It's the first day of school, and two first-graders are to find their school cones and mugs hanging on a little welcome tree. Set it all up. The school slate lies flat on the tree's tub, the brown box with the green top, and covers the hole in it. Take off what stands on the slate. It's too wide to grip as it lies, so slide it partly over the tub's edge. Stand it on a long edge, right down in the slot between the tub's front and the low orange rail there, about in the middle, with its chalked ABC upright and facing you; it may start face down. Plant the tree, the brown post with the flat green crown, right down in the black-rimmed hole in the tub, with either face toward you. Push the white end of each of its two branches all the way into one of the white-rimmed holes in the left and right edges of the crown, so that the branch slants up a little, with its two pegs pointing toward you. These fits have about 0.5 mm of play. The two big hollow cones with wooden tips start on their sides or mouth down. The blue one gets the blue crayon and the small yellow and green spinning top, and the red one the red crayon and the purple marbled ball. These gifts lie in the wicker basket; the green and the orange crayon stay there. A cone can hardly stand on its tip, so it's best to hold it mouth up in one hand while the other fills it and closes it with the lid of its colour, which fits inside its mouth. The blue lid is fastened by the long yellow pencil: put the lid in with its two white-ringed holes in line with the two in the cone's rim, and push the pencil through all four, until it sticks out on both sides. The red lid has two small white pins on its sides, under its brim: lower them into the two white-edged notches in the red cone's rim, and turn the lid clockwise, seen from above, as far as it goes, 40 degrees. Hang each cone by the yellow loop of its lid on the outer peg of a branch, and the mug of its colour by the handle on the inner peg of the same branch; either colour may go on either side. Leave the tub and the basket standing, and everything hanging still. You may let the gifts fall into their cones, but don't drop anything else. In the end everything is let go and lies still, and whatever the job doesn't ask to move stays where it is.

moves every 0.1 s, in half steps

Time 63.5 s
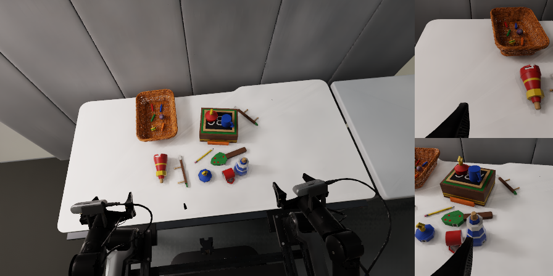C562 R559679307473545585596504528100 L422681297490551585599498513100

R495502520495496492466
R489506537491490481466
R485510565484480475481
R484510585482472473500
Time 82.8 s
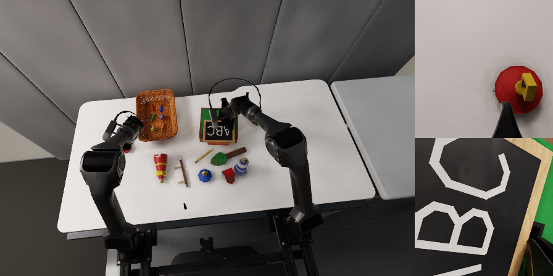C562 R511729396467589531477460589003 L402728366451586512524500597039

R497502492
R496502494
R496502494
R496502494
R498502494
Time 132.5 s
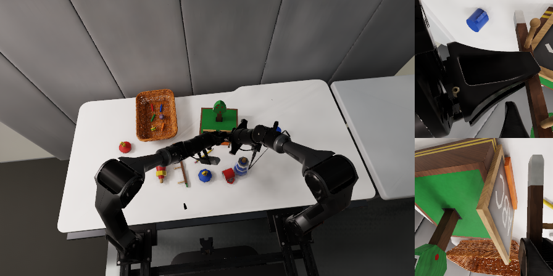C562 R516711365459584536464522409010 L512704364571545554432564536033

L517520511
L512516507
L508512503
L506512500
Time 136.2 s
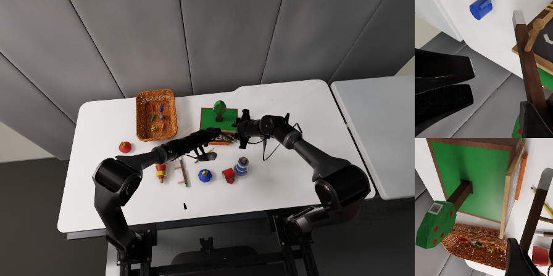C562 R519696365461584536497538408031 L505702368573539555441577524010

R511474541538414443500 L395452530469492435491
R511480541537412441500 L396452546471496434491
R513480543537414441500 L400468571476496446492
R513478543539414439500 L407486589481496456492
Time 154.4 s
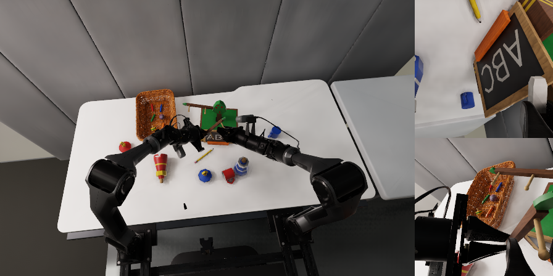C562 R506693362428535560567559545031 L493710367554574541457483589009

hold
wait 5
R491504507
R483508515498500502500
R470514524
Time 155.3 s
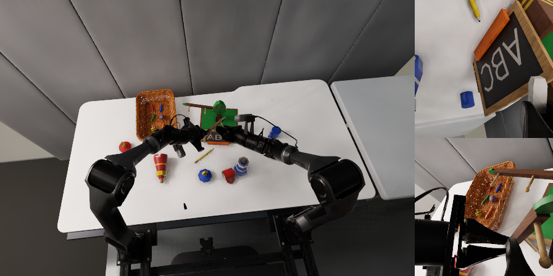C562 R505694364428535560567559545031 L493710367554573541457482588009

R464516527498500504500
R468514524
R473510518
R481504509
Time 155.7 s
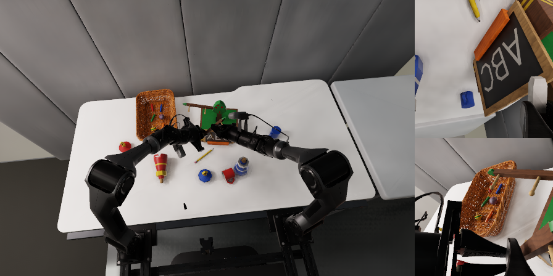C562 R500697368428535560566561544031 L493710367554573541457482588009

R488500503
R494498500
R496498500
R496498498502498500469
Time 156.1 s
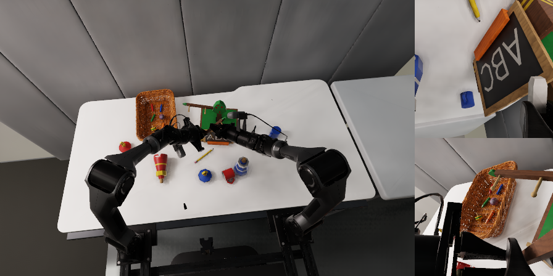C562 R499698369428535560566561544024 L493710367554573541457482588009

R496498498502498500469
R498498498500500500484
R502500500500500500491
R502500500500500500491
R502500500500500500491
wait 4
L500500500500500500524
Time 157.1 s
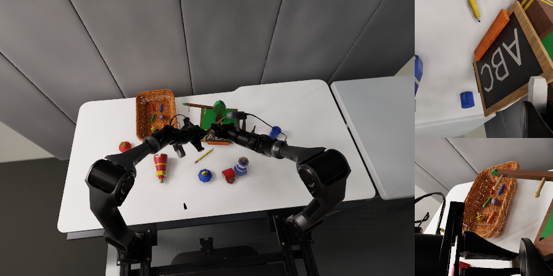C562 R499697368428534560566560545009 L493710367554573541457482588013

L500500500500500500524
L500500500500500500516
hold
hold
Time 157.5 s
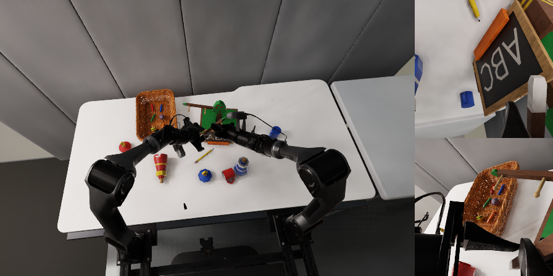C562 R499697368428534560566561545009 L493710367554573541457482588032

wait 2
L500500500
L498498498
L489486491
L481474487
R502500500 L470470478506504506500
R502500502500502502491 L460472471511506513500
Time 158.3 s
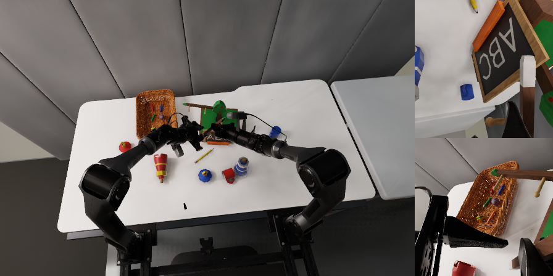C562 R499697368428535560566561545009 L491704365555572543458479588032

R523494514495508508491 L462484473526518528500
R544490525493514514491 L469492480541526537500
R581486548488526525491 L479500488559538548500
R606482560484534533491 L484502495570546557500
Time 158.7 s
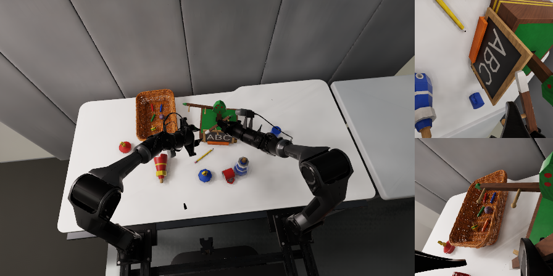C562 R508696374432532565565568534009 L488701362549571550479454586032

R625486568481538541491 L488500499574550562500
R633494570478540547491 L490496501576552562500
R629508570478536555491 L492490501576552562500
R621518571475532560491 L494488500576554562500
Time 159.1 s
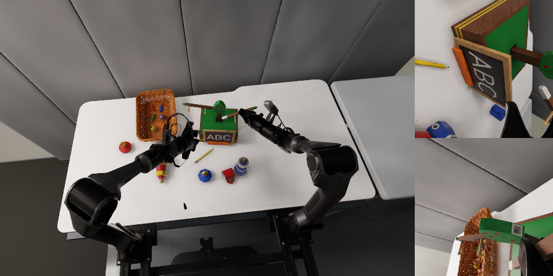C562 R530696387441524577549587510009 L486701361543563564522424561032

R590520563480522559491 L496486498575554564500
R560516557486516555491 L498486498575554564500
R523508538493508538491 L500486494575554566500
R500502522498504522491 L503486492575554564500
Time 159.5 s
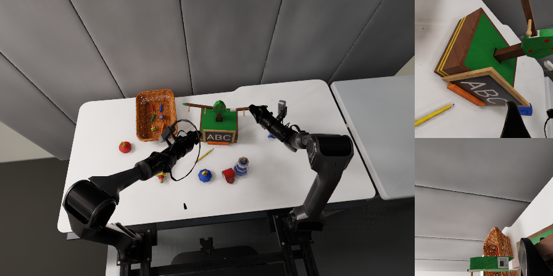C562 R539700394443517580525597497009 L486699361544551574562423516032

R497496514501502510491 L505488486575554564500
R499494512502502506491 L505488482577554564500
R499492508 L502492478577554564500
R499494508 L496496478578552562500
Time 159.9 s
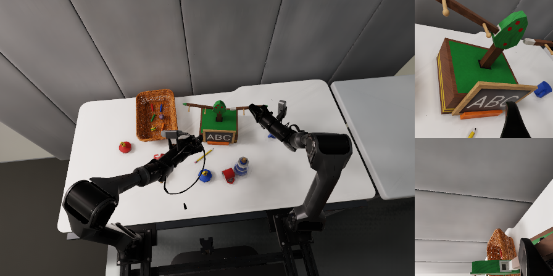C562 R539700395443516581522597496009 L487697358553537577582453467032

R500494506 L490502473576548558500
R500494506 L488508469574546556500
R500494506 L488512469559536545500
R500496504 L488512473546528531500
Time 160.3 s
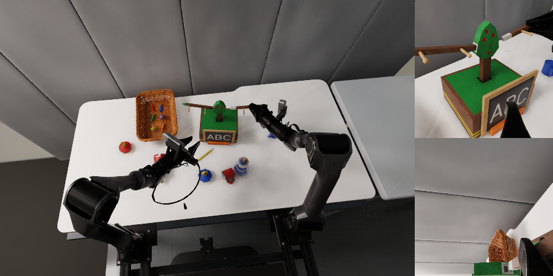C562 R539699396443515581521598497009 L485697354562525575578496437032

L493508481527516518500
L497508488514508507500
L499508492504504502500
L498508496
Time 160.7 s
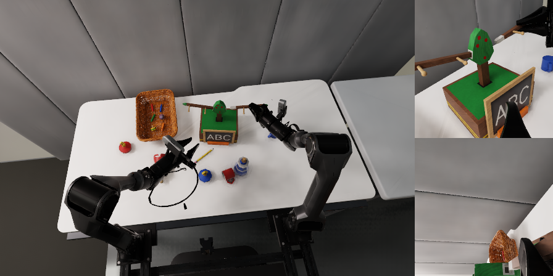C562 R539699396443514581521598497009 L484697352564521574575506434032

L498508496
L498508496
L498508496
L498506496
